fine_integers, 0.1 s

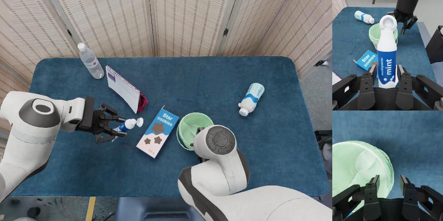R 391 -124 112, 16 1 -99, -99 -4 -16, 38. L 436 160 230, 2 -77 -64, -100 -3 0, 37. Camera 223 -8 896, 38 2 -92, 1 -100 -2
39147,-12450,11169,-21760,20907,-1673,3814,43612,15972,22994,17256,-16754,8054,3743

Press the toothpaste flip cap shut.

38936,-12709,14151,-21553,20794,-872,3765,44097,9779,23412,17337,-16735,8106,17
